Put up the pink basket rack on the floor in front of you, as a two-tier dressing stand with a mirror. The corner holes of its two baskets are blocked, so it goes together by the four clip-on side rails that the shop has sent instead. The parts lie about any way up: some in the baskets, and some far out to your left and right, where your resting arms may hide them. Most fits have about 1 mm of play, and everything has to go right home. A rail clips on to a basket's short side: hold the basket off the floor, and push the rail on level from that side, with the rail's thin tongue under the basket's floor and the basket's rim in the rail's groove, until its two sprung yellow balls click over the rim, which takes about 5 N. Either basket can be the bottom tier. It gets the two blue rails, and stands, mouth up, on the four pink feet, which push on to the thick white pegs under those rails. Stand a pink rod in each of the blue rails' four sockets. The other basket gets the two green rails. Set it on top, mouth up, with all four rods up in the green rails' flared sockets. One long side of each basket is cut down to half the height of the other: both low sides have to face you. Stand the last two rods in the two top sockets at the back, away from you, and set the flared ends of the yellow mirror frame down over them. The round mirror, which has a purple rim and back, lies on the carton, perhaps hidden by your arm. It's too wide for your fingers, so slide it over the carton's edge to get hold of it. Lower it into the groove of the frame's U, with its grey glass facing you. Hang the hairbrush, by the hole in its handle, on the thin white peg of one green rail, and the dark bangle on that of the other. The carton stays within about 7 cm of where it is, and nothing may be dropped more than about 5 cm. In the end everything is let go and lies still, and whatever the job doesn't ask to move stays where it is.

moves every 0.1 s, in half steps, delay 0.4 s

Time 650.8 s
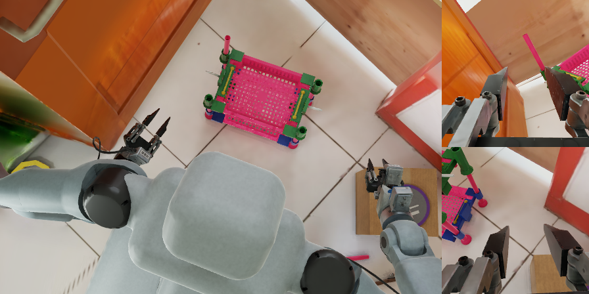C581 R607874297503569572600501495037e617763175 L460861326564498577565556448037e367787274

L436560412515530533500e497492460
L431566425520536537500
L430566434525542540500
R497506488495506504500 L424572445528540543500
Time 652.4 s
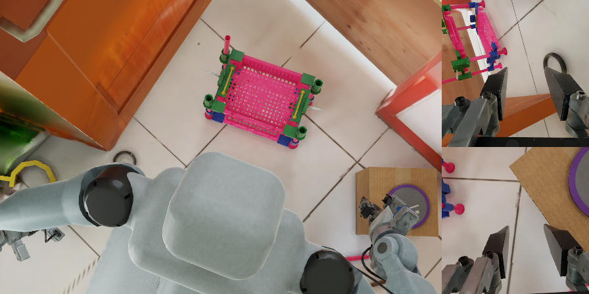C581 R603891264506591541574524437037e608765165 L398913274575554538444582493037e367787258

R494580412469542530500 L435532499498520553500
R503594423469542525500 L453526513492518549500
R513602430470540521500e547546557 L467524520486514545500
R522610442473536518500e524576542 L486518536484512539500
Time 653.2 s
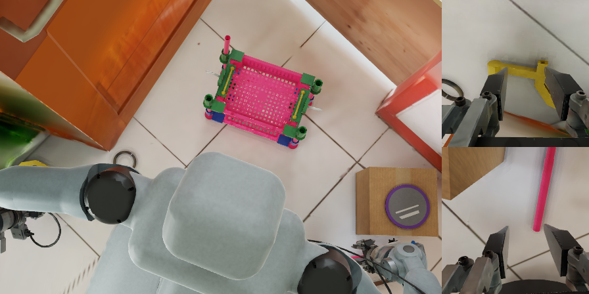C581 R599922231479598503515506401037e614776174 L363929276519596522402517514037e365771280

L513504527495504509500
L509502511
L511502511
L509502505
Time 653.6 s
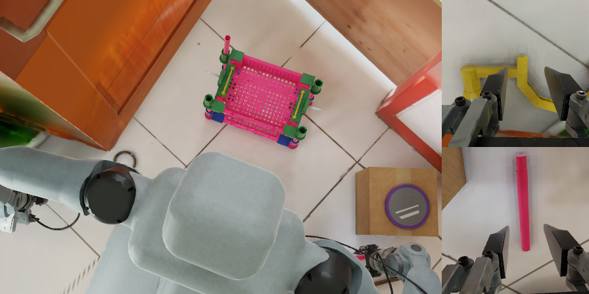C581 R602931228476597499506500400037e613786175 L362931282502599511401500517037e367767293

L507500506
L506500504
L506500504
L506500504
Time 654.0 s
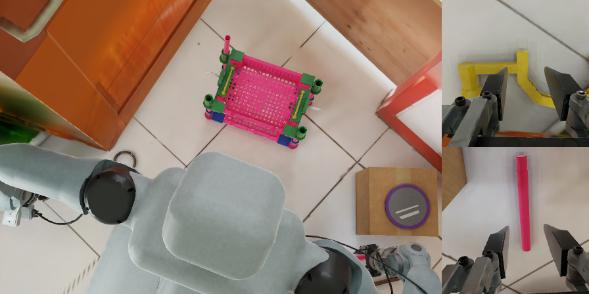C581 R601931228476597499506500400037e613786175 L363931283500600509402498518037e367767295

L506500504
L506500504
L506502504
L503502503
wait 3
R494526500500498500500
R489546500500496500500
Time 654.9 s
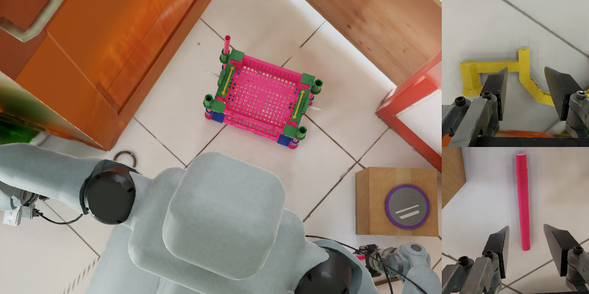C581 R601931228476597498506500400037e612788175 L363931284500600509402499518037e367767295

R487550501
R498534501500498500500
R498526501
R498524501
R494522500
R498518501
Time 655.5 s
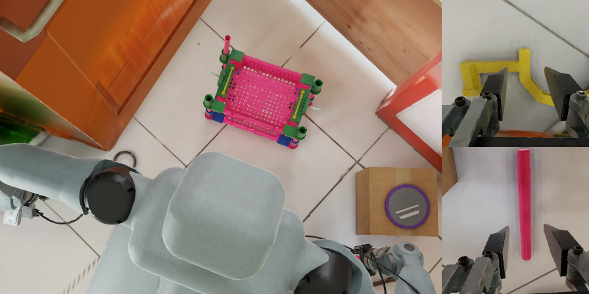C581 R599939228476597498508500400037e609795175 L363931284500600509402499518037e367767295

R498518501
R499514503
R496514502e504506509
R497516503e506506510
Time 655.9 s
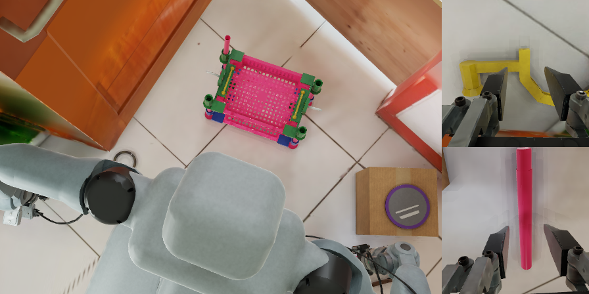C581 R598943228476597497508499400037e607799175 L363931284500600509402499518037e367767295

R500512500
R503506501502500499464
R501502502502500499464
R501502502500500500475
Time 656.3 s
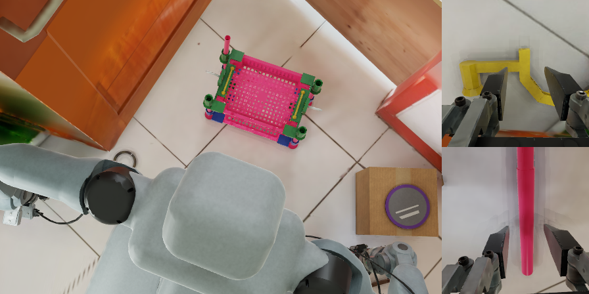C581 R597946228476597498508500400037e607801176 L363931284500600509402499518037e367767295

R500502500500500500486
R500502500500500500486
R500500500500500500486
hold
